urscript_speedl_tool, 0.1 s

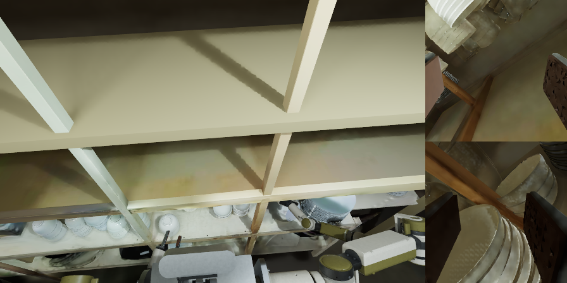R 307 1102 628, -35 30 89, 75 66 7, 41. L -233 1133 350, 19 0 98, -73 -67 15, 67. Camera 1289, -2 75 66, 100 3 0

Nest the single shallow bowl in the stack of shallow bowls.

speedl(in_tool([0.004, -0.003, -0.014, 0.05, 0.07, 0.03]), a=5) # right
rq_move(132) # right
speedl(in_tool([0.000, 0.000, 0.000, 0.00, 0.00, 0.00]), a=5) # left
rq_move(55) # left
